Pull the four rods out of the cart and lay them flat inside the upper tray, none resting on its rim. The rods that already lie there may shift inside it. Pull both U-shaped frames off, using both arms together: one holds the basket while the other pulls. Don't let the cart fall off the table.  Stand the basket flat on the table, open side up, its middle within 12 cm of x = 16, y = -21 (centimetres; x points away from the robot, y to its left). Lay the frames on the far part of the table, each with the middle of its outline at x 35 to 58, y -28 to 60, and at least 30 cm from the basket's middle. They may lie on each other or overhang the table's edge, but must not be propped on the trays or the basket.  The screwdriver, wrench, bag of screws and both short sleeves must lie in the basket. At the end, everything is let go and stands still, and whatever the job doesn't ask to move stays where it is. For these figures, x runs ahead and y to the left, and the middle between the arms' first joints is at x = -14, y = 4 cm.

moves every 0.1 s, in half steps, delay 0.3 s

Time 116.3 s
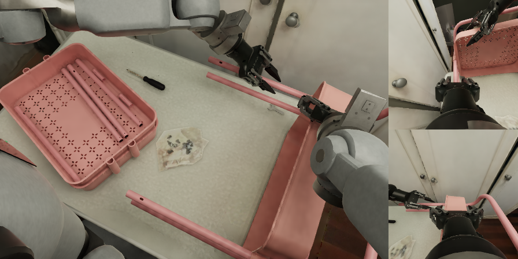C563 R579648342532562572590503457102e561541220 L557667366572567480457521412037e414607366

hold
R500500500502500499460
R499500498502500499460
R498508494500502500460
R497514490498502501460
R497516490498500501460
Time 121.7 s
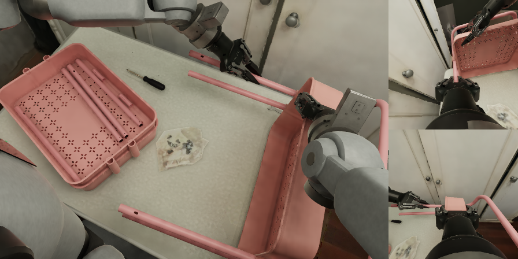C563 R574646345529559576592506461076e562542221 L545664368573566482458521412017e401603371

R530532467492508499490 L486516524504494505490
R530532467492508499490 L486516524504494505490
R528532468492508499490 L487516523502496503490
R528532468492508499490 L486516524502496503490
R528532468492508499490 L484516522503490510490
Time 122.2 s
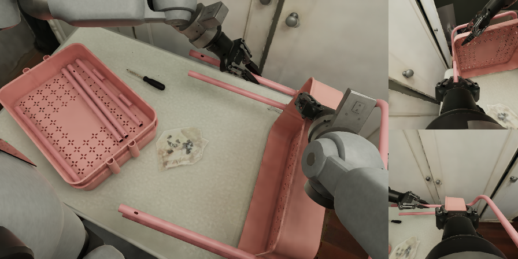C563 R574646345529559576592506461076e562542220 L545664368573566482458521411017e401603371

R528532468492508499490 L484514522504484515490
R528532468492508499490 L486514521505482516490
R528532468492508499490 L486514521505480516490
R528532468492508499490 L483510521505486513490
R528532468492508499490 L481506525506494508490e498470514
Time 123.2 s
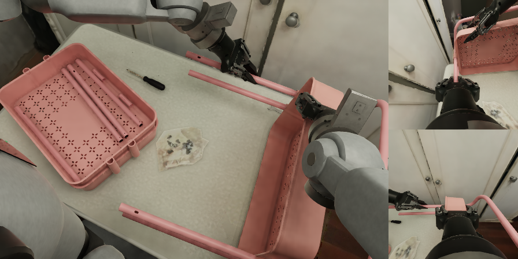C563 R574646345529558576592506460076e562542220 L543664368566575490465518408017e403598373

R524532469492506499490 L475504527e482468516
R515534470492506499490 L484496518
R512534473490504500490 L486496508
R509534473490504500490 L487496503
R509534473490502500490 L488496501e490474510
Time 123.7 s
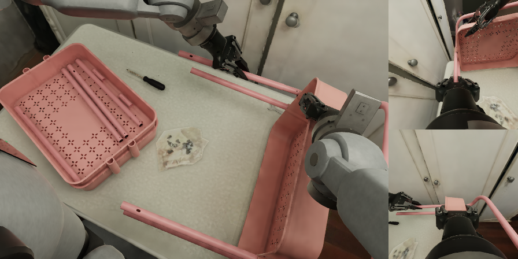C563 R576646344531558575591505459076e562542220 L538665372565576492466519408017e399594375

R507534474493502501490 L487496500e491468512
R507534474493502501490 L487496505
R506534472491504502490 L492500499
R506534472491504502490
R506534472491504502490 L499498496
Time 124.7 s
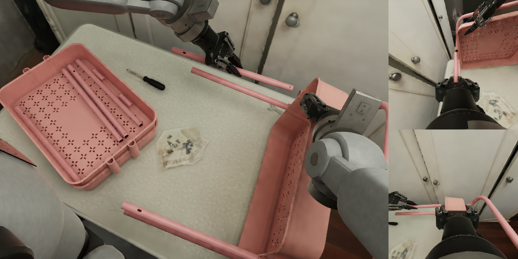C563 R577646344531558575591505458076e562542220 L534664374565575493467520408017e394590378

R506534472491504502490 L464500506497502500490
R506534472491504502490 L427496511497506500490
R506534472491504502490 L394500517496510501490
R505534473490502500490 L382496506493514498490
R505534473490502500490 L375498509493514498490
R506534472491504502490 L375502506493516501490
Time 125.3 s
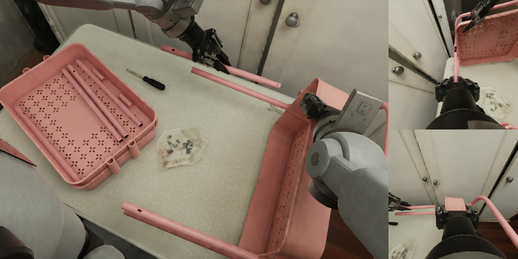C563 R577646344531558575591505458076e562542220 L523664376565575489464518408017e385588378

R506534472493504501490 L378504499493516501490
R506534472493504501490 L379504501493514501490
R505534473491502502490 L379510491493514501490
R505534473491502502490 L381516484492514499490e418496463
R506534472491502502490 L382522473492514499490e422500459
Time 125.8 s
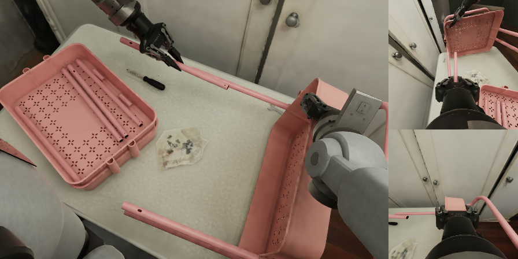C563 R577646344532558575591505458076e562542220 L487663378563573474451511414017e357581374

R506534472491504502490 L387520469493512501490
R505534473491504502490 L388522458493514501490
R503534472491504502490 L388530451492514499490
R503534472491502502490 L387536446492514499490
R503534472491502502490 L388536445493514501490
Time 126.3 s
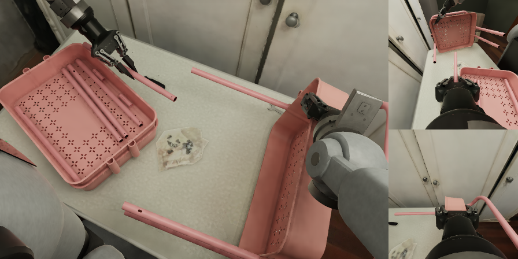C563 R577646344531558575591505458076e562542220 L460667372560571463442506419017e339578366

R503534472491502502490 L401542451493512501490
R503534472491502502490 L413550457493510501490
R503534472491502502490 L435566469496508501490e491518489
R503534472491502502490 L450580481497506502490e503530498
R503534472491502502490 L478582492
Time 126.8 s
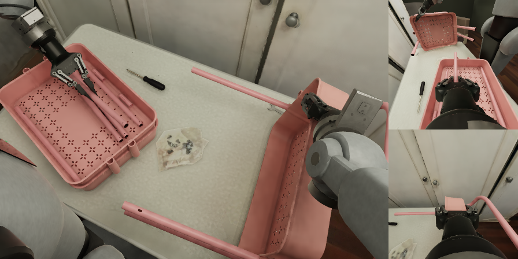C563 R577646344531558575591505458076e562542220 L431678358555567450432502427017e328575358

R502534473491502502490 L490584500
R502534473491502502490 L496562501
R502534473491502502490 L494542502
R503534472491502502490 L495520504
R503534472491502502490 L494508499
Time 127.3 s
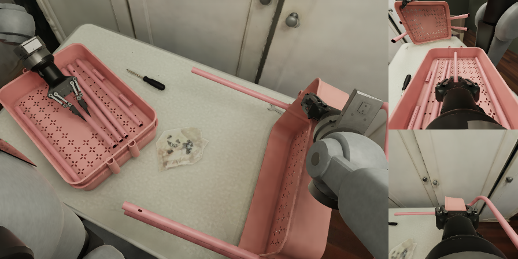C563 R577646344531558575591505458076e562542220 L425695355553567448430500429017e330581359

R502534473491502502490 L497504500
R502534473491502502490
R502534473491502502490
R502534473491502502490
R502534473491502502490
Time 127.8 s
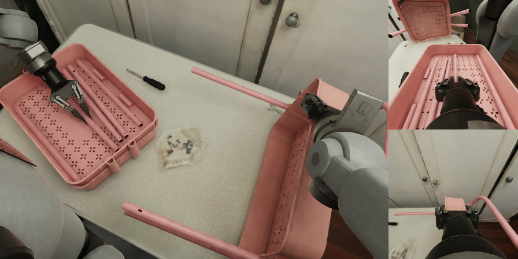C563 R577646344531558575591505458076e562542220 L424699356553567448430500429017e332584359

R502534473491502502490
R502534473491502502490 L500500500500500500521
R502534473491502502490 L500500500500500500521
R502534473491502502490 L498480501500500500517
R502534473491502502490 L497460502500500500505
R502534473491502502490 L509430508
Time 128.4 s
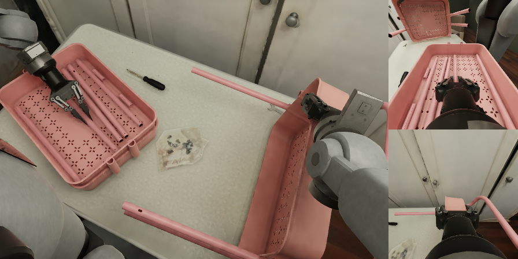C563 R577646344531558575591505458076e562542220 L424699356553567448430500429025e331583359

R502534473491502502490 L523408510502498499500
R502534473491502502490 L553412509503494498500
R502534473491502502490 L573426509503492500500
R502534473491502502490 L602442507503492500500
R502534473491502502490 L621454509503490500500
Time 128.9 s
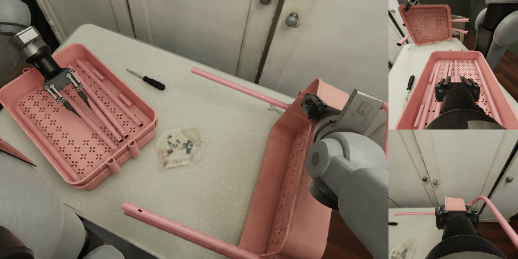C563 R577646344531558575591505458076e562542220 L426686357553568449431500428036e328578358

R502534473491502502490 L630460507503490500500e547546527
R502534473491502502490 L628462511503488500500e552550528
R502534473491502502490 L631464512503488500500
R502534473491502502490 L628466511504488502500
R502534473491502502490 L630462517506488501500
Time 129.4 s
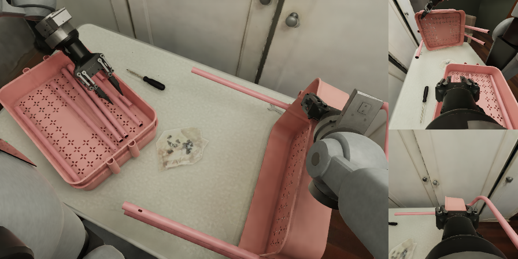C563 R577646344531558575591505458076e562542220 L457673361557570457440500420036e338584363

R502534473491502502490 L626464518504488502500
R502534473491502502490 L628468517503486500500e593540524
R502534473491502502490 L627472520503486500500e599538519
R502534473491502502490 L626482518502486503500
R502534473491502502490 L627488523504486502500
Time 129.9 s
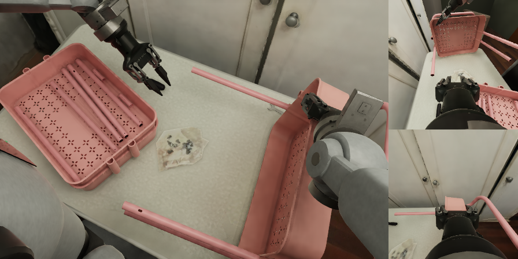C563 R577646344531558575591505458076e562542220 L487666363559573465448501415036e357592371

R502534473491502502490 L626500521504486502500
R502534473491502502490 L623510523504484505500
R502534473491502502490 L614524520502486503500
R502534473491502502490 L606538519502488503500
R502534473491502502490 L584560513502492503500e590506482
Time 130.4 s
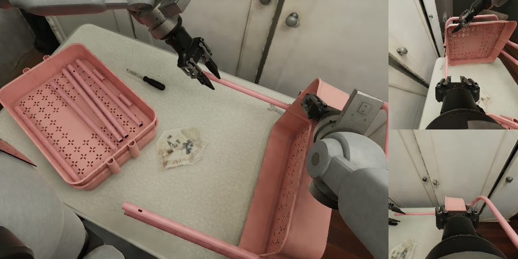C563 R577646344531558575591505458076e562542220 L523665366561575475460503409036e387600373

R502534473491502502490 L569566504501494502500e578506480
R502534473491502502490 L541560506
R502534473491502502490 L527542502
R502534473491502502490 L509522505
R502534473491502502490 L501508504
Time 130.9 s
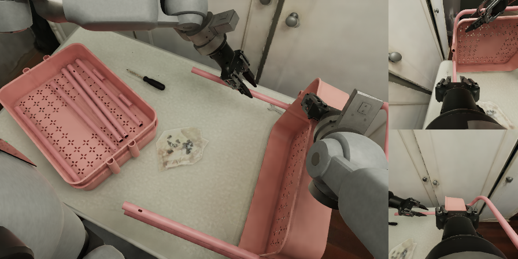C563 R577646344531558575591505458076e562542220 L544676367562576480464504407036e408603370

R502534473491502502490 L499500506
R502534473491502502490
R502534473491502502490
R502534473491502502490
R502534473491502502490
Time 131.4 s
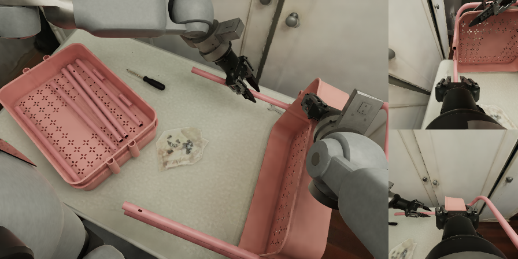C563 R577646344531558575591505458076e562542220 L546680367561576480465503406036e413604368

R502534473491502502490
R502534473491502502490 L500498503500500500464
R502534473491502502490 L498500501500500500464
R502534473491502502490 L498500501500500500476
R502534473491502502490 L500500503500500500484
R502534473491502502490 L495498504501500502484e499480511
R502534473491502502490 L489494506502500503484e497474515
R502534473491502502490 L483494508
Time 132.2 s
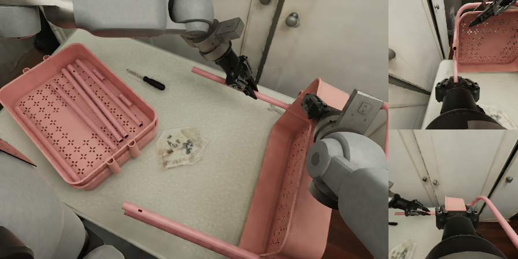C563 R577646344531558575591505458076e562542220 L546680367561576480465503406017e412604368

R505534473491504502490 L477498510
R506534472491504502490 L476498511
R506532472493504501490 L474498515
R506532472493504501490 L471500518e477480516
R509532473493504501490 L469500522e476476519
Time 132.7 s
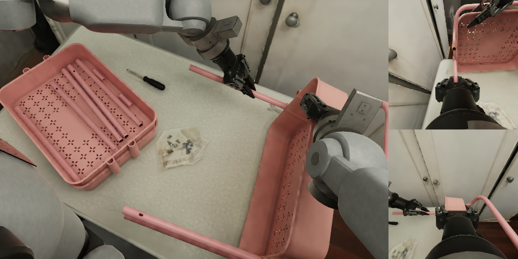C563 R577646344531558575591505459076e562542220 L544679367561577480465504407017e411601370

R512532473493504501490 L466500524
R512532473491504502490 L461502528
R509532473491504502490 L459502529
R507530474493504501490 L459502529
R507530474493504501490 L469506525e480482510
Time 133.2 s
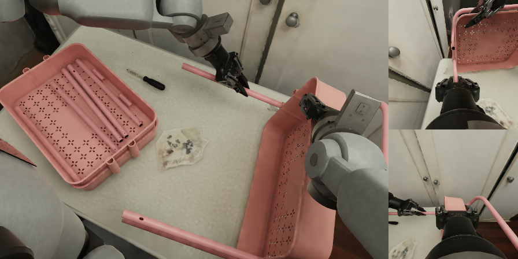C563 R577646344531558575591505459075e562542220 L539677368561576479464504407018e406598373

R507530474493504501490 L481508518e491486507
R503530475491502502490 L497504505
R501530476491502502490
R500530477494502502490
R500530477494502502490
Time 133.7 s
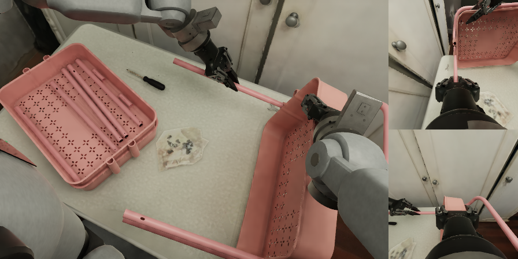C563 R578647344532559575591504458075e562542220 L533677372560577480465504406017e401596375

R497530477494502502490
R497530477494502502490
R497530477492502503490
R497530477492502503490
R497530477492502503490
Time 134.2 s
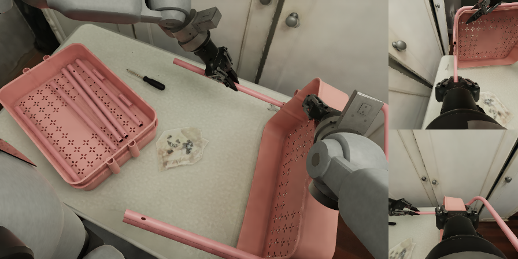C563 R578647344532558574590504458075e562542220 L533677372560577481465504406017e401595375

R496530478491500502490
R496530478491500502490
R495524481494500502514 L491490502502500506490
R496520485496500501510 L481482505504500512490
R497508490498500501508 L461466505505502516490
R496490501 L439460500503504520490
R484488490500498500500 L410470486500510510490e437442524
R474486483502494499500 L388488471496514498490e395454519
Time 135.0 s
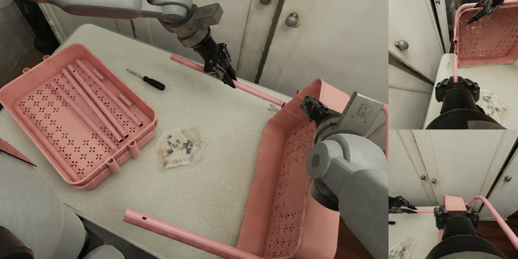C563 R578648343532559574590504457083e561542220 L529675373555582483466504406017e399592376

R464496467500494500500 L366506465493516495490
R460500462500494500500 L373500455491516492490
R456500461500494503500 L375498453491516492490
R455500459500494503500 L372500453492516493490
R456498461500494500500 L373500455492516493490
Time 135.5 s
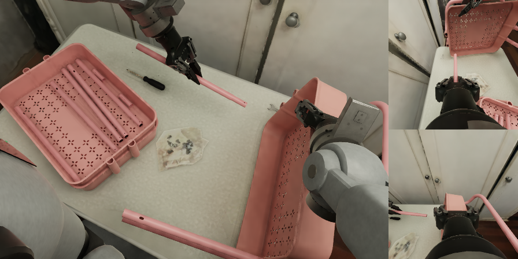C563 R572646337530559575592503461084e560542212 L500670371552582477457502410017e375582378

R456500461498494501500 L373500455491516492490
R458498462500494503500e478540426 L371500459491516492490
R459496464501494502500e471552418 L371500462492516493490
R457498465501494502500 L374500462492514493490
R456496466501494502500 L374500462491514492490e413482438
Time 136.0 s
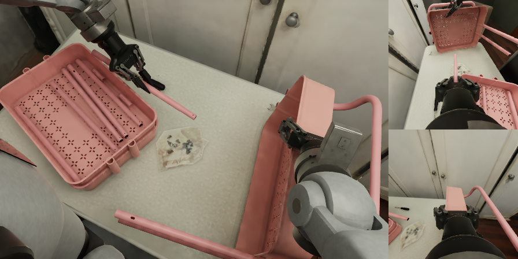C563 R563646328525561575594503466084e557545200 L470670363554577467446501416017e348577371

R470500478 L372504463491514492490e422480436
R483504488500496500500 L376504468492514493490
R493504495 L388526471492514493490
L398552473492512493490
L428582483495506497490
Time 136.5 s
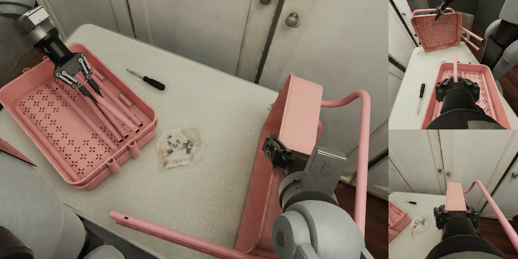C563 R554647320521561576596504471084e552549189 L434670355554571454435500424017e326571357

L458598492497502500490
L481596492
L490590497
L494564499
L493542498e511530504
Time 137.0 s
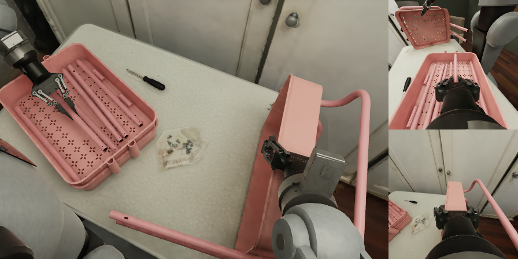C563 R554647319521561576596503471084e552548189 L419690351554567449430501428017e325573355

L494520499e500520497
L499504496
hold
L499498496
L499498496
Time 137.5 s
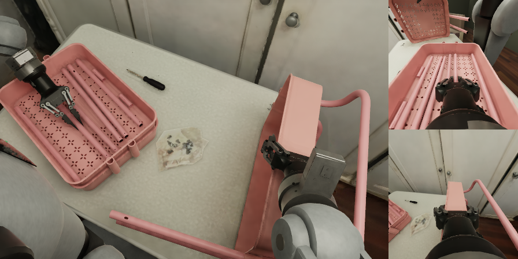C563 R554647320521561576596503471084e552548189 L418700351553567449430500428017e329579358

L499498496
hold
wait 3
R502502499500500500460 L502500499500500500520
R502506499498500501460 L502500499500500500520
R503506498498500501460 L498482501500500500517
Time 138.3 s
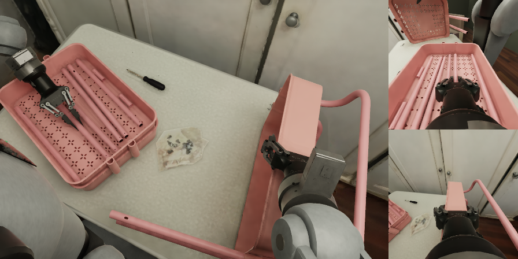C563 R554647320521561577596503471084e552548189 L418699351553567448430500428017e329579358

R502508496498500501460 L497464502500500500505
R501512494500500500460 L504436499498498501500
R501514492 L513416490
R500518490 L533418471494496502500
R499522486 L550432453489494506500
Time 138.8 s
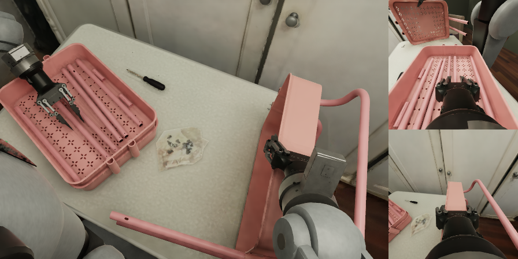C563 R554647320520561577596504472074e552549189 L418694351553567448430499428036e327577357

R498526484 L570450430485492507500
R498528481494502502490 L582462420482488509500
R498530481494502502490 L591468408480490510500
R498534478492502503490 L594470409482490509500
R498534478492502503490 L594470409482488509500e528552516
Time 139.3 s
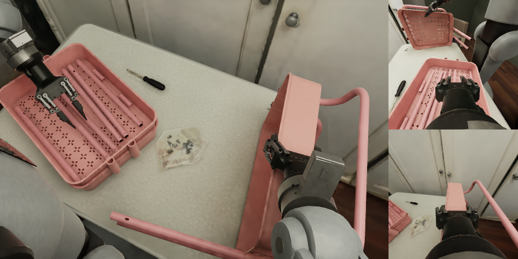C563 R554647320520559578596504472074e552549189 L429678341553565446437488423036e324572354

R498534478492502503490 L590472407481488512500e532560515
R497534477492502503490 L590470407480488510500
R497534477490500503490 L589470410480488510500
R497534477490500503490 L589472410480488510500
R497534477490502503490 L589472410482488509500
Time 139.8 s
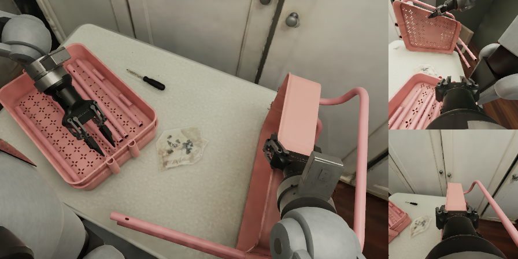C563 R553646321521558579596504472074e552550188 L453671319554561442449468420036e333584360

R497534477491502502490 L586474409483488511500
R497534477492502503490 L586474409481488512500
R497534477492500503490 L588474411480488510500
R499534476491500505490 L587476414480488510500
R497534477490502503490 L584486419483490511500
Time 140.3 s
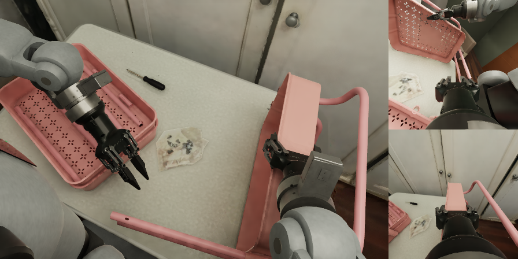C563 R553646321521558579596503472074e552550188 L477664296555556439465449421036e350600364

R497534477490502503490 L580496424487490510500
R497534477490502503490 L568520434492492506500e587538488
R497534477492502503490 L557536440495496504500e579524494
R497534477492502503490 L538544460
R497534477491502505490 L526534472
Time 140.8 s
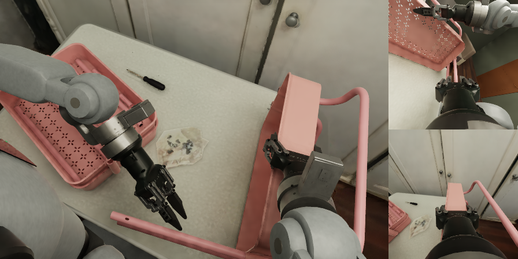C563 R554646321521558579596503472074e552550188 L499660274557551436478435428036e372619360

R497534477490500503490 L513524490e526494507
R497534477490500503490 L503512498e515486513
R497534477490500503490 L500506503
R497534477490502503490 L498504501
R497534477492502503490
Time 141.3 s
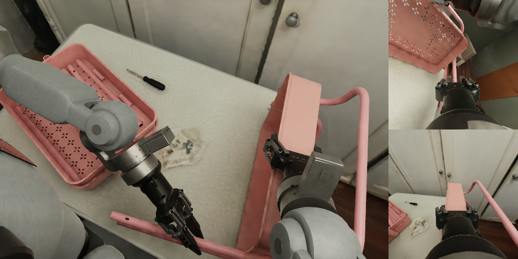C563 R554646321521558579596504472074e552550188 L507666266558551436480433428036e384622359

R497534477492502503490
R497534477491500505490
R497534477490500503490
R497534477490502503490
R496534478491502502490
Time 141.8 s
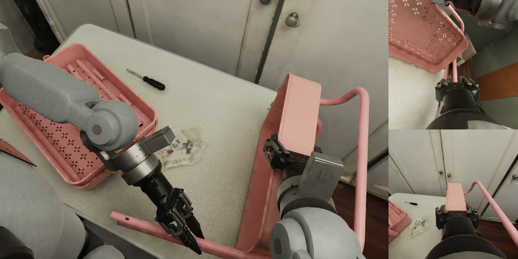C563 R554646321521558579596504472074e552550188 L507666266557551436480433428036e385622360

R496534478492502503490
R497534477491500505490
R497534477491500505490
R497534477492502503490
R496534475491502502490
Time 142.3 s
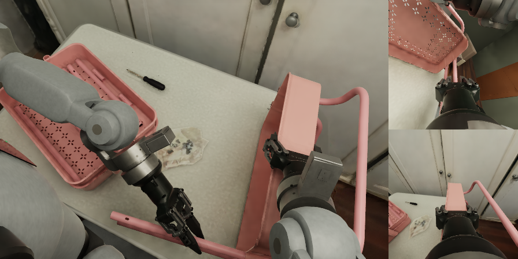C563 R554646321521558579596503472075e552550188 L507667266557552436480433428036e385621360

R496534475490502503490
R496534475491502505490
R497534477491500505490
R497534477490500503490
R494534477490502503490
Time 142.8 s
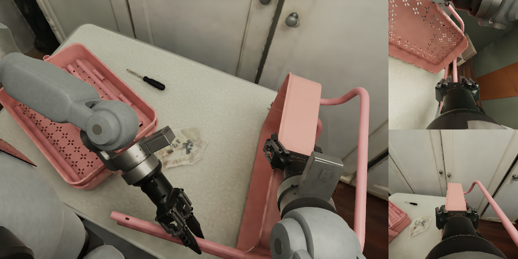C563 R554646321521558579596503472075e552550188 L507667266557552436480434428036e385621360

R494534477491502502490
R494534477492500503490
R496534478491500505490
R497534477490502503490
R494534477490502503490 L500502500500500500465
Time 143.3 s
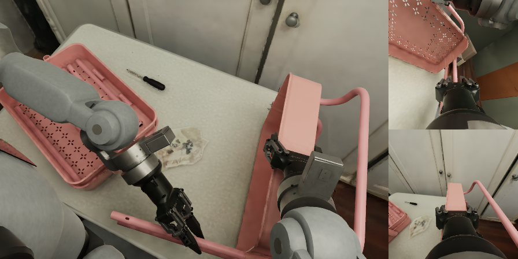C563 R554646321521557579596503472075e552550188 L507667266557552436480434428036e385621360

R494534477491502505490 L500502500500500500465
R496534478491500505490 L500500500500500500477e516472523
R497534477491500505490 L500500500498500501485e521464530
R494534477491502505490 L494498502501500502485
R494534477492502503490 L488496504501500504485
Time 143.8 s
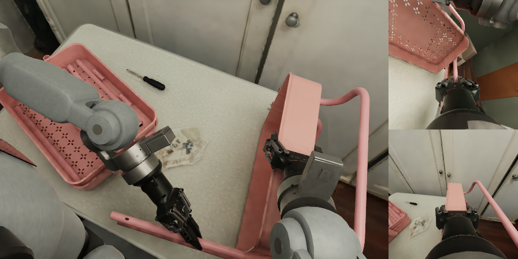C563 R554646321521558579596503472075e552550189 L507667266557552436480433428016e385621361

R494534477492502503490 L481496505e505464526
R497534477491500502490 L478498507500502500490e503458530
R497534477490500503490 L474500505
R500534477490502503490 L472500504
R503534475491502502490 L471500502
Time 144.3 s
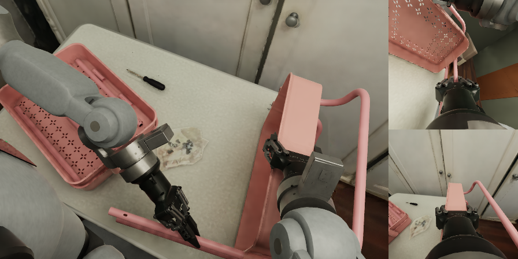C563 R553646321521558579596504472076e552550188 L505666267557553437481433428017e387614366

R504534476490502500490 L467500500e489470519
R507534474490502500490 L463500501e488466520
R510534474490502500490 L460502501
R513536475490502500490 L456502499
R513536475490504500490 L452504497
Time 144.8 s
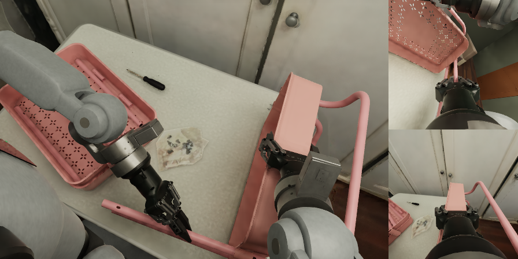C563 R551646321519558580596505473079e552550188 L500666271558552437481434427017e383609369

R516536475490504500490 L464506493498504504490
R517536474490504500490 L473508488497504505490
R517536474489504499490 L477508487499504506490
R517536474489504499490 L480510488499504506490
R517536474489504499490 L481510489498502504490
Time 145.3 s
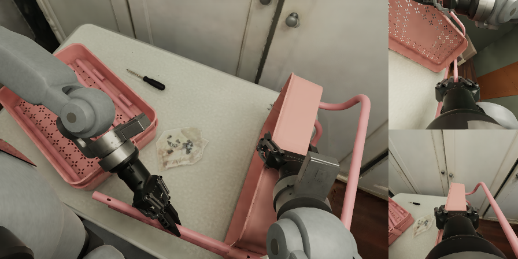C563 R551646321518557580596506474080e552550188 L496665272558552437480434427017e378606371

R517536474490504500490 L481510489
R517534474490504500490 L483508488e504492505
R517534474490504500490 L484508490e507490505
R517536474490504500490 L484508490499504506490
R517536474490504500490 L484508490499504506490
